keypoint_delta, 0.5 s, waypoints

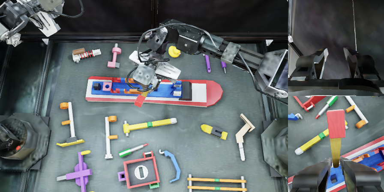R -15 703 283, -26 87 -42, -89 -4 45, 11. L -270 524 497, 33 46 82, -45 -69 57, 34. Camera 849, -4 94 35, 100 4 0

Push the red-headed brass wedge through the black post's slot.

R524470447467479480487477469 L520505500537467494529466504
